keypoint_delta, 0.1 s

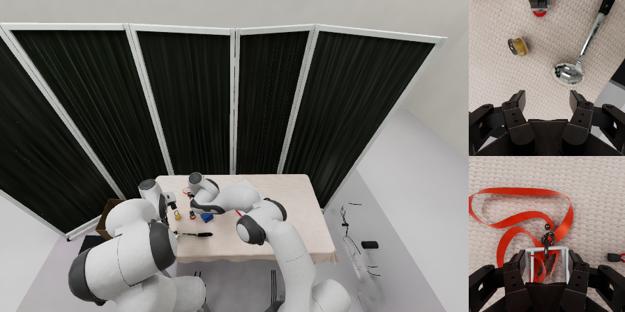R -209 1122 717, -7 96 28, 98 2 19, 51. L -357 1017 499, 0 100 0, 49 0 -87, 58. Camera 1158, 1 71 70, 100 -2 0

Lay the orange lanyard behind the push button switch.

R495512505541501511464499496 L500500500502500496498500504
